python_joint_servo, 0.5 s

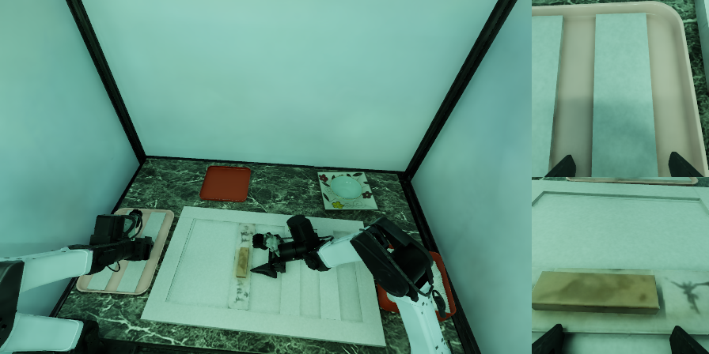R joints 44 129 65 27 -43 -29, 296 24 23, -3 90 -44, 100 4 1, 80. L joints 0 78 24 1 -1 0, 305 399 34, 61 0 -79, 0 -100 0, 72. Camera -111 -31 817, 69 5 -72, 8 -100 1
right.servo_j([0.771, 2.252, 1.134, 0.465, -0.758, -0.503])
right.gripper.move(0.080)
left.servo_j([-0.003, 1.355, 0.422, 0.018, -0.009, 0.002])
left.gripper.move(0.072)

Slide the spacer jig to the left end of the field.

right.servo_j([0.871, 2.378, 1.357, 0.394, -0.627, -0.410])
left.servo_j([-0.013, 1.412, 0.395, 0.146, -0.015, -0.006])
